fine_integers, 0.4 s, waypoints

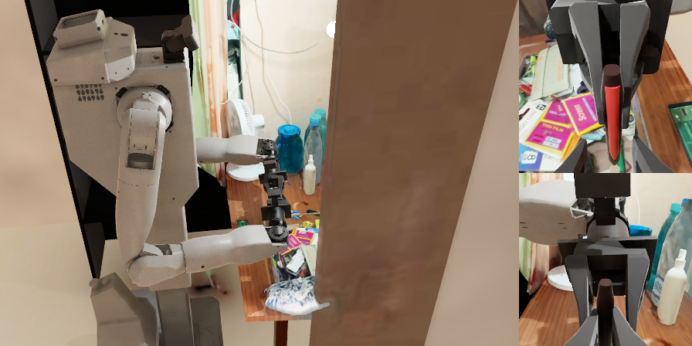R 403 -20 188, 8 99 11, 99 -9 10, 9. L 410 1 159, -4 -91 -40, -98 11 -15, 31. Camera 144 -1528 1330, 11 82 -56, 99 -13 0
40264,-1956,18778,-11404,-11638,-13963,931,41030,142,15949,13610,-16729,10555,3066

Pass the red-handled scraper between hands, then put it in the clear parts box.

40981,-6549,15204,-14813,-15661,-11612,0,41129,6017,13588,12326,-21132,13635,6918
